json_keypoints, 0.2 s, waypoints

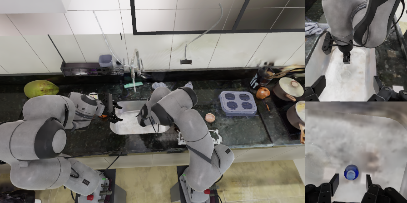R 448 -75 -133, -3 -1 -100, 10 -100 1, 54. L 390 137 152, 6 -71 -70, -100 -9 0, 88. Camera -146 -29 1158, 53 -4 -85, -5 -100 1
{"right": {"points": [451.6, -73.0, -13.1, 444.2, -38.1, -133.4, 451.2, -111.4, -132.6]}, "left": {"points": [382.1, 221.8, 236.5, 336.0, 131.8, 152.3, 443.5, 141.7, 152.1]}}

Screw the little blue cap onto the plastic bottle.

{"right": {"points": [457.2, -71.1, -23.0, 453.1, -34.8, -143.2, 459.6, -108.7, -142.8]}, "left": {"points": [382.2, 221.9, 236.3, 336.0, 132.0, 152.0, 443.9, 141.9, 151.9]}}
